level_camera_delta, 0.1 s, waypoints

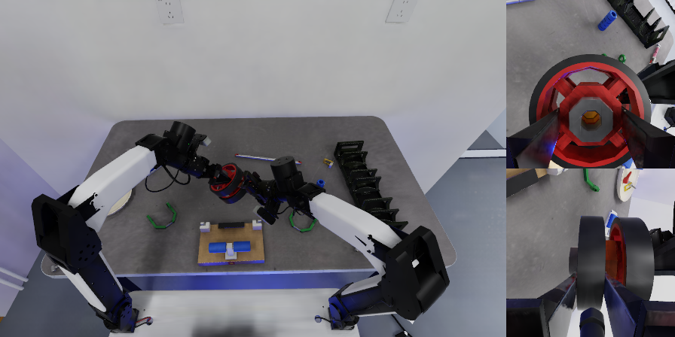R -28 618 444, -73 53 43, -56 -83 8, 24. L -92 601 467, 69 71 13, 60 -47 -65, 56. Camera 815, 0 76 64, 100 0 0

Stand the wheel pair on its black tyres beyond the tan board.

R500500500500500500476 L504496499500502497510
